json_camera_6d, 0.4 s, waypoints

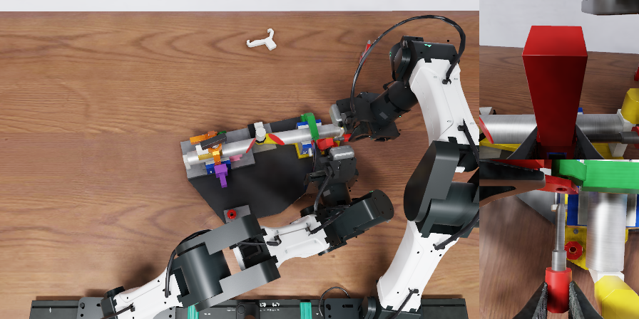R 247 -53 870, -39 44 81, -17 -90 41, 15. L 172 -26 847, -16 -88 45, 99 -14 7, 19. Camera 908, 0 -32 -95
{"right": {"position": [0.247, -0.053, 0.870], "rotation": [-0.903, -0.021, -0.428, -0.174, -0.896, 0.410], "gripper": 0.015}, "left": {"position": [0.172, -0.026, 0.847], "rotation": [-0.004, -0.453, -0.892, 0.987, -0.144, 0.069], "gripper": 0.019}}

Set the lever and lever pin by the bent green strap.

{"right": {"position": [0.247, -0.054, 0.867], "rotation": [-0.904, -0.017, -0.428, -0.173, -0.899, 0.402], "gripper": 0.000}, "left": {"position": [0.174, -0.029, 0.841], "rotation": [-0.020, -0.443, -0.896, 0.987, -0.154, 0.054], "gripper": 0.000}}
